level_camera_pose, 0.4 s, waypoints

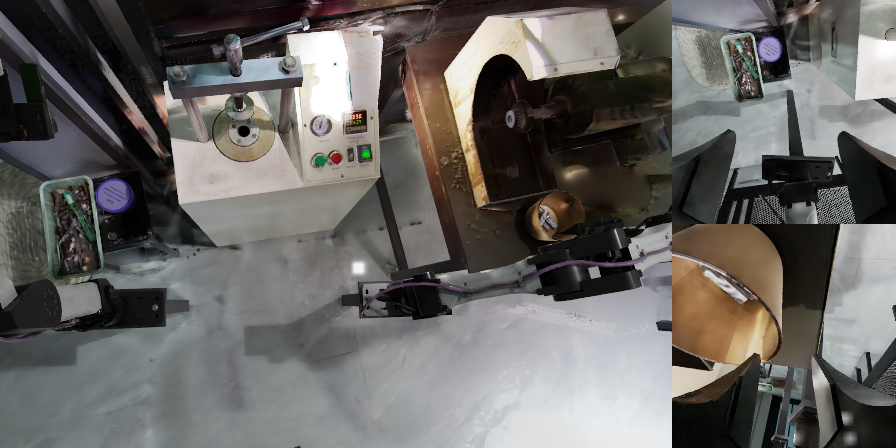R 666 974 133, -8 99 15, 18 16 -97, 43. L -377 726 264, -2 88 47, 100 -1 7, 87. Camera 1027, 14 98 17, 99 -14 0
R667744283492599515518516403043 L406682316498588547600499507087

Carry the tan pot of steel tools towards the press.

R669752286496599516520516403040
